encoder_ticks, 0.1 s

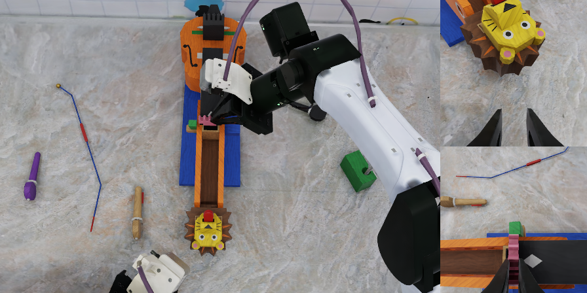R joints 24 125 115 -57 -41 -57, 413 0 162, 1 71 -71, 100 -1 0, 8. L joints -71 57 21 -4 -25 -19, 164 64 91, 64 -50 -58, -62 -79 -1, 19. Camera 1 8 841, 47 -2 -88, 1 -100 2
2325,3471,3361,1394,1586,1403,8,1245,2697,2282,2007,1759,1828,19

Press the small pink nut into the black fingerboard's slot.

2326,3460,3330,1413,1588,1404,0,1245,2697,2282,2007,1759,1828,19
